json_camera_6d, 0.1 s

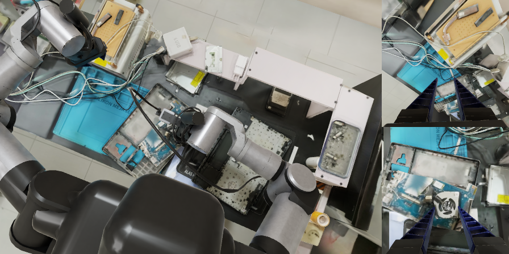R -44 -6 1055, -39 -6 92, 41 -91 12, 59. L -310 -217 952, -1 1 100, 89 -45 1, 42. Camera 1123, 0 -13 -99
{"right": {"position": [-0.044, -0.006, 1.055], "rotation": [-0.824, -0.421, -0.378, 0.409, -0.905, 0.117], "gripper": 0.059}, "left": {"position": [-0.310, -0.217, 0.952], "rotation": [-0.453, -0.891, 0.003, 0.891, -0.453, 0.009], "gripper": 0.042}}

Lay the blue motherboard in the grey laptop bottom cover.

{"right": {"position": [-0.057, -0.011, 1.057], "rotation": [-0.833, -0.406, -0.376, 0.392, -0.913, 0.116], "gripper": 0.040}, "left": {"position": [-0.311, -0.209, 0.949], "rotation": [-0.484, -0.875, 0.020, 0.875, -0.484, 0.014], "gripper": 0.045}}
